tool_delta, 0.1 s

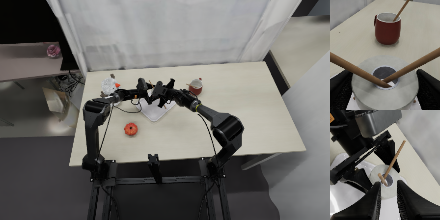R -37 820 567, -50 61 62, 45 -43 78, 19. L -64 911 625, 88 33 34, 37 -2 -93, 74. Camera 1041, -1 88 48, 100 1 0

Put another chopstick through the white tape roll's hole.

R476511468488506492501 L500500500500500500459
